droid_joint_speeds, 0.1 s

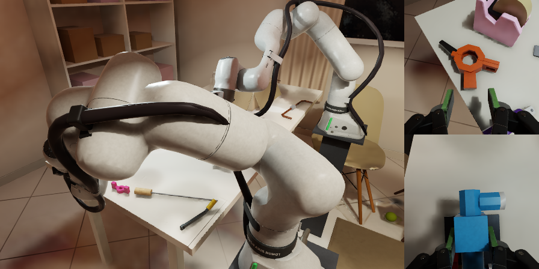R joints 13 44 46 -106 -24 152 -36, 365 124 101, -8 38 -92, 97 24 1, 42. L joints -128 -58 132 -109 -7 180 70, 741 529 51, 59 -39 -71, -52 -85 3, 48. Camera -104 936 642, 49 -73 -48, -83 -55 -1

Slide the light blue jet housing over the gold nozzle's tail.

[-0.13, -0.04, 0.04, -0.11, 0.00, 0.03, -0.05, 0.99, 0.00, 0.00, 0.00, 0.00, 0.00, 0.00, 0.00, 0.43]
